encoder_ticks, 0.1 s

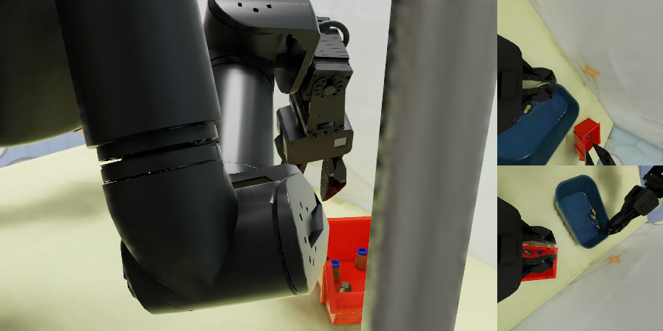R joints 0 -25 36 -137 59 77 75, 347 -116 113, 36 32 -88, 83 -53 15, 26. L joints 6 20 -11 -120 -7 55 -42, 416 117 59, 46 -55 -70, -71 -70 8, 6. Camera -210 -628 498, 60 69 -41, 76 -65 0
2053,1766,2461,493,2724,2927,2900,26,2120,2279,1925,686,1965,2672,1567,6

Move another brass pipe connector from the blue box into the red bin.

2015,1768,2442,549,2625,2770,2942,38,2120,2279,1925,686,1965,2672,1567,1
